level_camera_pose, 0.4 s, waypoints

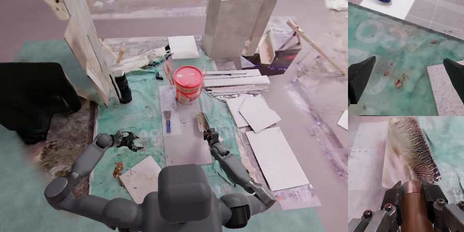R 256 1344 740, -12 59 80, 99 -1 15, 25. L -225 1266 601, 63 71 31, 44 0 -90, 83. Camera 1422, 0 84 55, 100 -1 0
R564836435488559580599499515025 L444816400563571531544500410083

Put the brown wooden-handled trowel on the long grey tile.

R549839433486559579598500518000 L444816400564571531544500410084
